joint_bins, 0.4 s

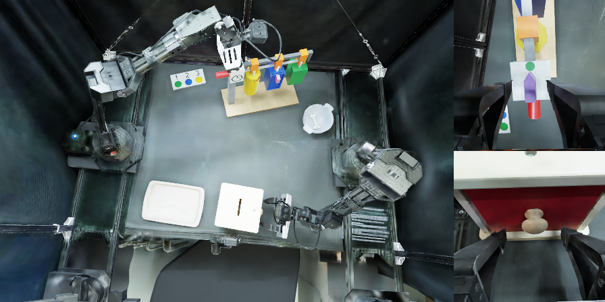R joints 52 23 43 73 -53 -26, -213 -100 31, 9 87 -48, 99 -10 1, 64. L joints 29 19 -36 0 89 15, 239 30 300, 14 -26 -96, -97 -22 -8, 37. Camera -275 21 1054, 27 2 -96, 7 -100 0

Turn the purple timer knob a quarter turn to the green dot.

128 128 127 129 128 127 255 127 129 127 130 128 127 158
